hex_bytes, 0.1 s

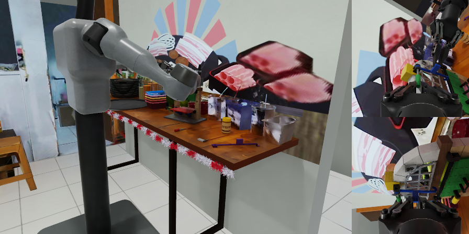R 44 135 1448, -10 6 99, -5 100 -7, 13. L 14 93 1510, 94 25 -22, -32 86 -39, 11. Camera 399, 0 25 97, 100 -1 0

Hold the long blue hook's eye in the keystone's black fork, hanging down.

800800800800800800FFF810800816800800800FFF
